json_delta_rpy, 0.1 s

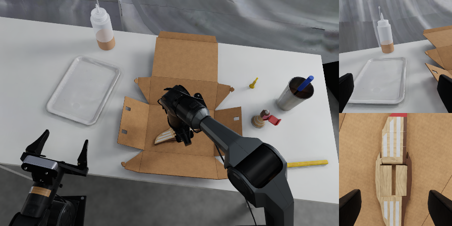R 313 -13 61, 7 -12 -99, -88 -47 0, 75. L 180 289 182, 99 -4 -14, -6 -99 -16, 100. Camera -2 14 851, 42 2 -91, 14 -99 5

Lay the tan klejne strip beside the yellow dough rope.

{"right": {"position": {"x": -0.6, "y": -0.6, "z": -4.3}, "rotation": {"roll": 0.1, "pitch": -0.1, "yaw": 0.1}, "grip": 0.74}}
